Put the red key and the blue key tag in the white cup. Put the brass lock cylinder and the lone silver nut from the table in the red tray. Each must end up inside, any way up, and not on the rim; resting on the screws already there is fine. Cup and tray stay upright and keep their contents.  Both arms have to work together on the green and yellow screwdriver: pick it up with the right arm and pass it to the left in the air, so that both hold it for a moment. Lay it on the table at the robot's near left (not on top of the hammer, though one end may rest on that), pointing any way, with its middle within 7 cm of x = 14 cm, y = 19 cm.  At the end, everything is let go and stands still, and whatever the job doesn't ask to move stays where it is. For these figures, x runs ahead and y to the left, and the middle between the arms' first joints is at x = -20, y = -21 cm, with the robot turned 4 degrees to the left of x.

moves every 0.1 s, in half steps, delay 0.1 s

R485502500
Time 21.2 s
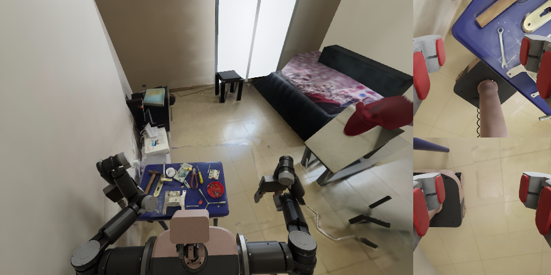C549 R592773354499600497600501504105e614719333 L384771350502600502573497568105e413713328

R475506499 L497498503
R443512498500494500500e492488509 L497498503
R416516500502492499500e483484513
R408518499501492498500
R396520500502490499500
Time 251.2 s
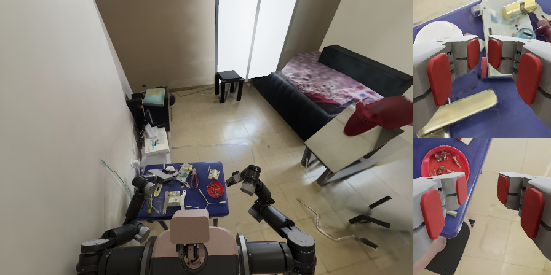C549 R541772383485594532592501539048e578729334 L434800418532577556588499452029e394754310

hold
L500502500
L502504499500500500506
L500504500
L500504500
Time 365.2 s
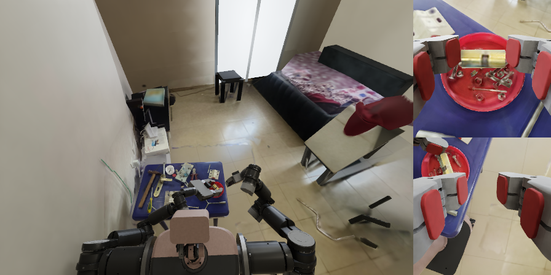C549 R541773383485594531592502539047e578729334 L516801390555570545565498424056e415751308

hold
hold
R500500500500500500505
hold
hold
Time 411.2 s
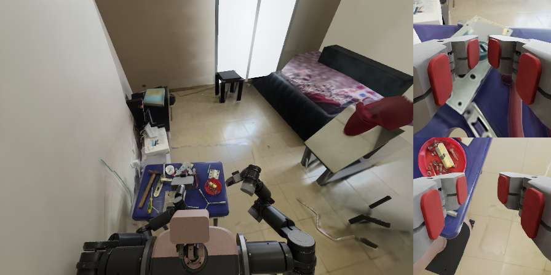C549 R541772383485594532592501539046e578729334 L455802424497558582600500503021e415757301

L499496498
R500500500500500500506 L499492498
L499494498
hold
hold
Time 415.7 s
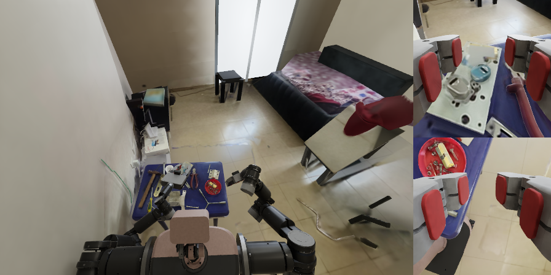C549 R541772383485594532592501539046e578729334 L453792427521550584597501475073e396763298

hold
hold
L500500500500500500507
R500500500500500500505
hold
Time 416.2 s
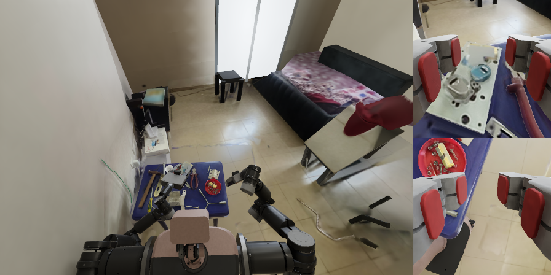C549 R541772383485594532592501539047e578729334 L453792427521550584597501475069e396763298

L500500500500500500505
R500500500500500500505
hold
hold
hold
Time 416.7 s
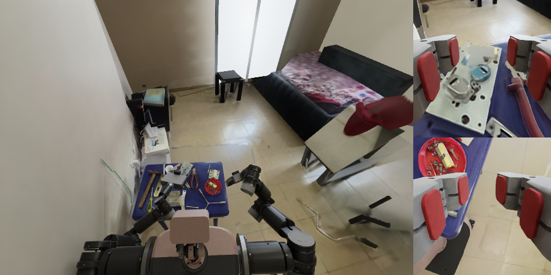C549 R541772383485594532592501539047e578729334 L453792427521550584597501475065e396763298

L500500500500500500505
hold
hold
R500500500500500500505 L500500500500500500507
hold
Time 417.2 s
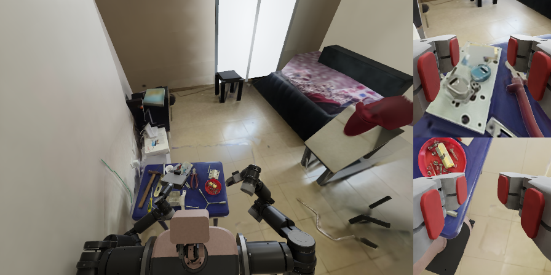C549 R541772383485594532592501539048e578729334 L453792427521550584597501475068e396763298

hold
L500500500500500500506
hold
hold
hold
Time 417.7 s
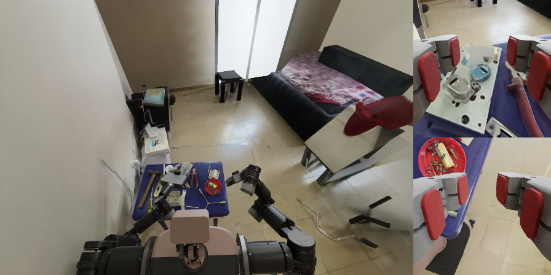C549 R541772383485594532592501539045e578729334 L453792427521550584597501475073e396763298

hold
hold
hold
R500500500500500500505
L500500500500500500506
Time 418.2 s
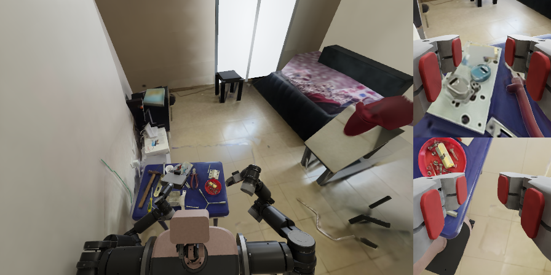C549 R541772383485594532592501539048e578729334 L453792427521550584597501475069e396763298

hold
hold
L500500500500500500507
hold
hold
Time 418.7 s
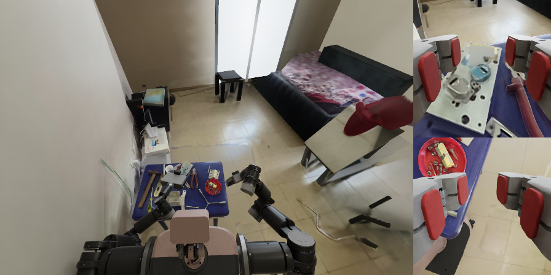C549 R541772383485594532592501539043e578729334 L453792427521550584597501475069e396763298

R500500500500500500505
hold
hold
R500500500500500500505
hold
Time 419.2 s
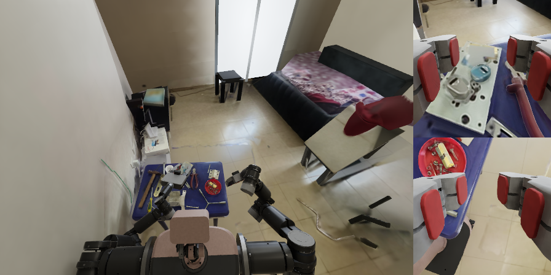C549 R541772383485594532592501539048e578729334 L453792427521550584597501475066e396763298

L500500500500500500505
hold
hold
L500500500500500500507
hold
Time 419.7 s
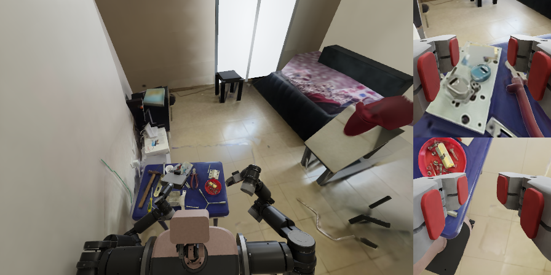C549 R541772383485594532592501539043e578729334 L453792427521550584597501475069e396763298

R500500500500500500505
L500500500500500500505
hold
R500500500500500500505
hold
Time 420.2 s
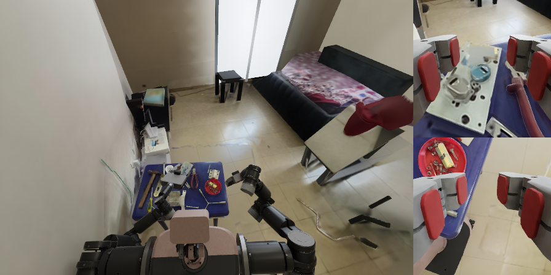C549 R541772383485594532592501539048e578729334 L453792427521550584597501475071e396763298

hold
L500500500500500500507
hold
hold
L500500500500500500506
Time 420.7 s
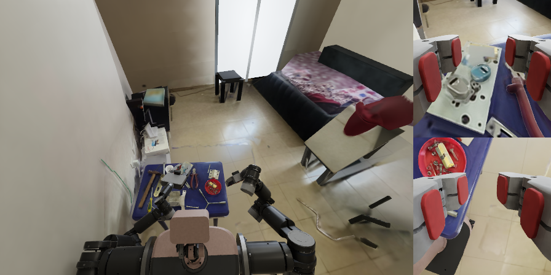C549 R541772383485594532592501539044e578729334 L453792427521550584597501475070e395763298

R500500500500500500505
L498514501500510500483
L496528499499520498487
R500500500500500500505 L489534499500514500510
L494532500500506500500
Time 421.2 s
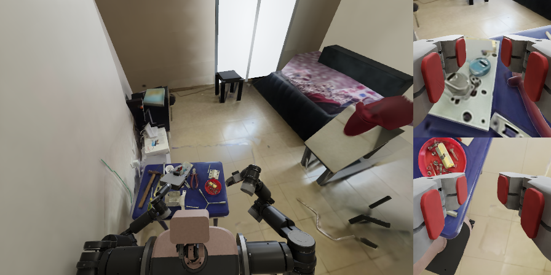C549 R541772383485594532592501539048e578729334 L452797427528550582594500467046e389763298

L498524501500502500506
L498518501
L498510501
L500502500500500500507
hold
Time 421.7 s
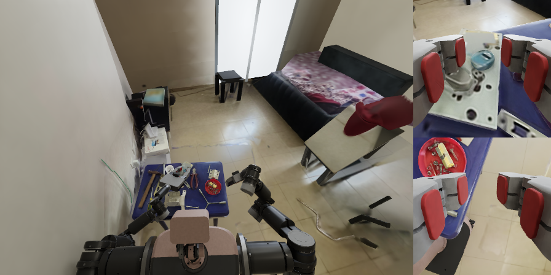C549 R541772383485594532592501539044e578729334 L453800427530550581594500466054e387764296

R500500500500500500505
L500500500500500500507
hold
R500500500500500500505
L500500500500500500508
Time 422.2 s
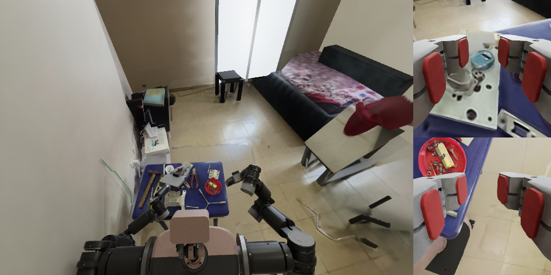C549 R541772383485594532592501539048e578729334 L453800427530550581594500466055e387764296

hold
hold
L500500500500500500507
hold
hold
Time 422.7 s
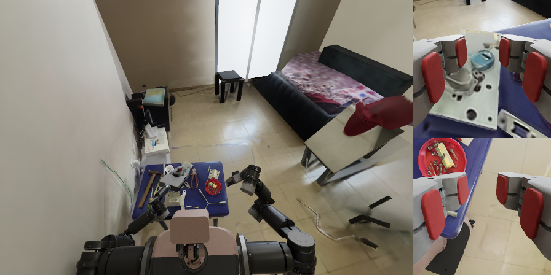C549 R541772383485594532592501539044e578729334 L453800427530550581594500466049e387764296

R500500500500500500505 L500500500500500500508
hold
hold
R500500500500500500505 L500500500500500500507
hold
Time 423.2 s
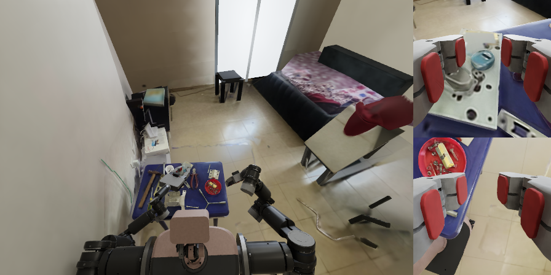C549 R541772383485594532592501539048e578729334 L453800427530550581594500466050e387764296

hold
L500500500500500500506
hold
hold
L500500500500500500507
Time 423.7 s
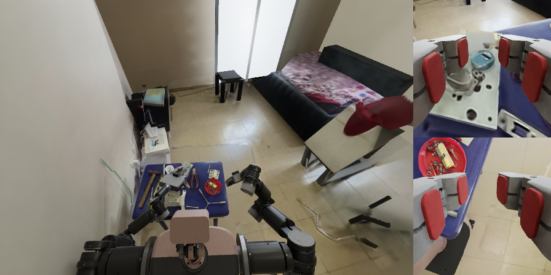C549 R541772383485594532592501539044e578729334 L453800427530550581594500466054e387764296

R500500500500500500505
hold
L500500500500500500507
R500500500500500500505
hold
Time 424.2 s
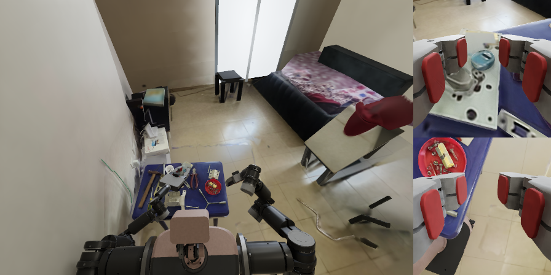C549 R541772383485594532592501539048e578729334 L453800427530550581594500466049e387764296

L500500500500500500505
hold
hold
L498500501500500500507
hold
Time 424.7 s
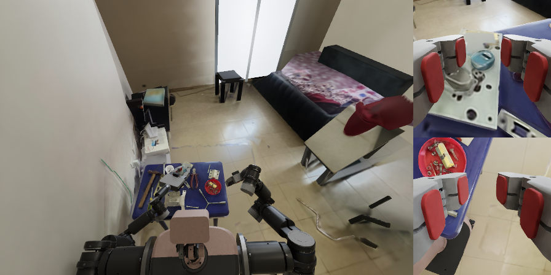C549 R541772383485594532592501539044e578729334 L453800427530550581594500466050e387764296

R500500500500500500505
L500500500500500500506
hold
hold
L500500500500500500507
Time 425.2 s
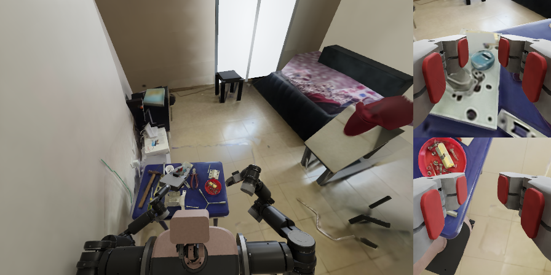C549 R541772383485594532592501539048e578729334 L453800427530550581594500466055e387764296

hold
hold
L500500500500500500507
hold
hold
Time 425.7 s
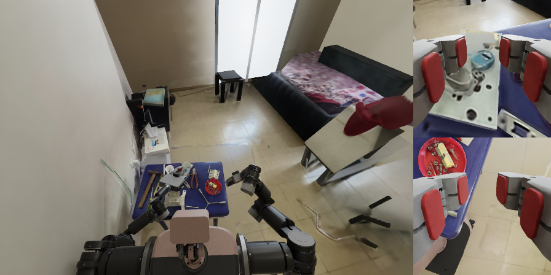C549 R541772383485594532592501539044e578729334 L453800427530550581594500466048e387764296

L500500500500500500506
hold
hold
L500500500500500500508
hold
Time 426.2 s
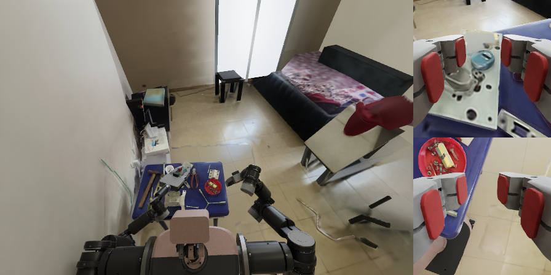C549 R541772383485594532592501539048e578729334 L453800427530550581594500466051e387764296

hold
L500500500500500500507
hold
hold
L500500500500500500507
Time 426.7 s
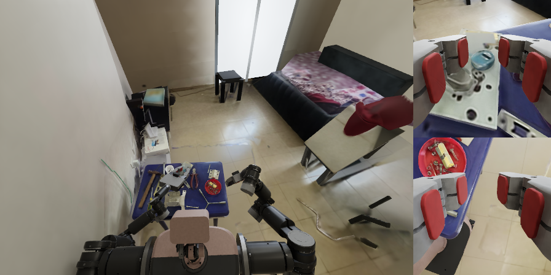C549 R541772383485594532592501539043e578729334 L453800427530550581594500466055e387764296

hold
hold
L500500500500500500508
hold
hold
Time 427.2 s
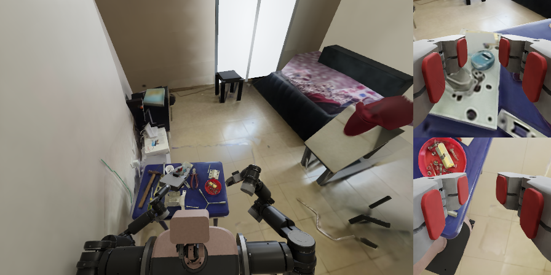C549 R541772383485594532592501539049e578729334 L453800427530550581594500466049e387764296

L502500499500500500506
hold
R500500500500500500505 L500502500
L501502502
L502502501
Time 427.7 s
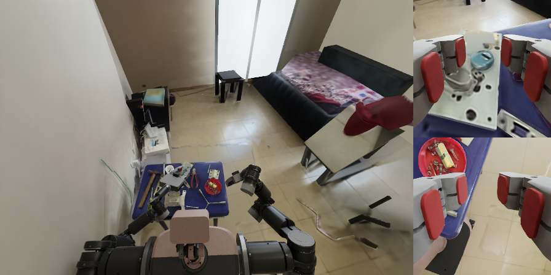C549 R541772383485594532592501539045e578729334 L453801427530550581594500466051e387764296

L504502501
L502502501
L500504500
hold
R500500500500500500506 L500502500
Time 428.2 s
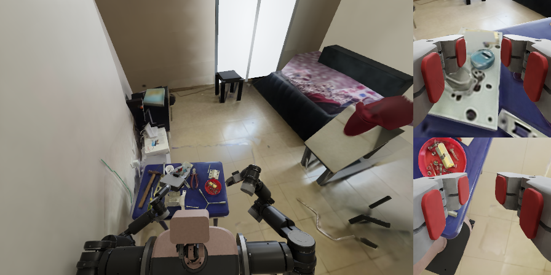C549 R541772383485594532592501539048e578729334 L453801427530550581594500466053e387764296

L500504500
L500504500500500500507
R500500500500500500505
L500504500
hold
